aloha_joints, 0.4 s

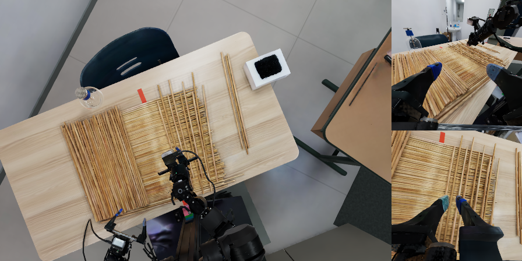R joints -4 -9 -21 81 -18 -22 -36, 321 -54 92, 73 -10 -68, 3 -98 17, 13. L joints 27 -28 -4 55 25 -36 -83, 151 188 135, 72 -70 3, -70 -72 3, 91. Camera 314 -139 1356, 4 -2 -100, -39 -92 0
[0.463, -0.484, -0.062, 0.952, 0.436, -0.628, -1.454, 1.00, -0.062, -0.156, -0.371, 1.418, -0.308, -0.393, -0.637, 0.14]

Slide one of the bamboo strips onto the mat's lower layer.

[0.463, -0.484, -0.062, 0.952, 0.436, -0.628, -1.454, 1.00, 0.039, -0.159, -0.368, 1.280, -0.153, -0.446, -0.621, 0.13]
